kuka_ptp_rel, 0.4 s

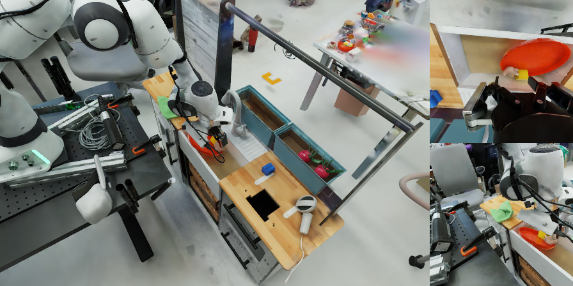R joints -9 61 0 -103 35 175 -52, 605 -125 10, 19 3 -98, -16 99 0, 77. Camera 245 -728 927, 30 52 -80, 87 -50 1

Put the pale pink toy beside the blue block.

PTP_REL {A1 0.38, A2 -0.01, A3 -0.36, A4 0.29, A5 0.76, A6 -0.47, A7 -0.39}
GRIP(76.8)
